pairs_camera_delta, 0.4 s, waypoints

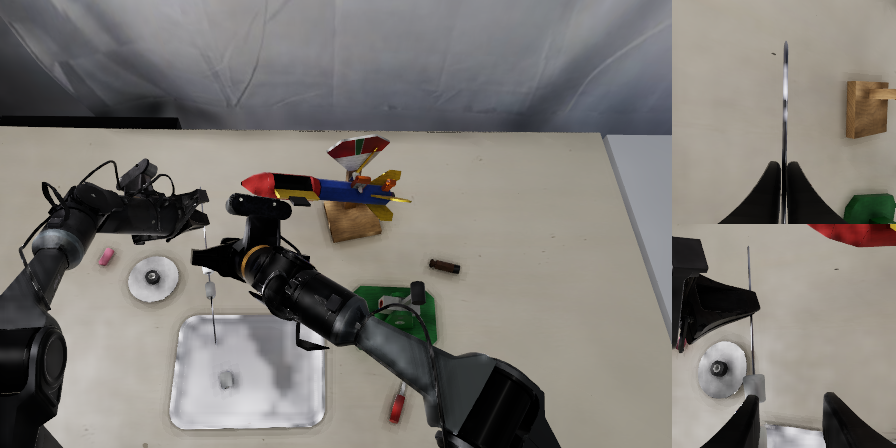R -144 42 780, -39 -10 92, 91 8 40, 32. L -236 -8 891, 50 5 86, 79 -43 -43, 2. Camera 926, 4 -48 -88

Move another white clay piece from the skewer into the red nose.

R: position x=-32 y=+60 z=+11 rotation rx=+0.9 ry=-1.9 rz=-2.1 grip=+1 | L: position x=+0 y=+0 z=+0 grip=-2
